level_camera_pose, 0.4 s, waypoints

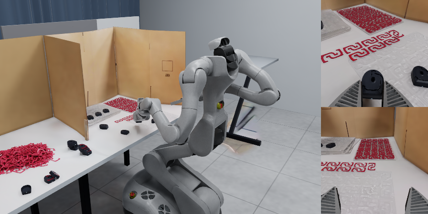R 116 685 1987, -73 43 52, 59 3 81, 119. L -144 763 1840, -18 57 80, 98 0 22, 35. Base. Camera 818, 0 34 94, 100 0 0
R529671747427543552559503581119 L464691710482557580598500522035 B500500500

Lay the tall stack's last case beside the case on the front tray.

L479695714488557581599500515030
